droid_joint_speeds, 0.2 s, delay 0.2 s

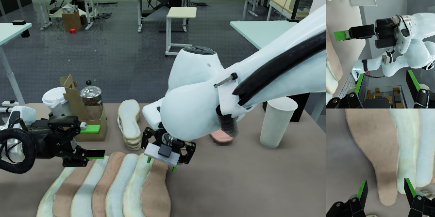R joints 24 7 21 -129 11 144 -126, 386 16 57, 0 22 -98, 26 94 21, 71. L joints -39 -17 41 -160 -84 98 61, 334 161 184, 0 -100 0, -2 0 100, 76. Camera -81 16 562, 83 0 -56, -1 -100 0

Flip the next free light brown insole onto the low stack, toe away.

[0.02, 0.09, -0.01, 0.00, -0.04, 0.09, 0.03, 0.25, 0.00, 0.00, 0.00, 0.00, 0.00, 0.00, 0.00, 0.15]
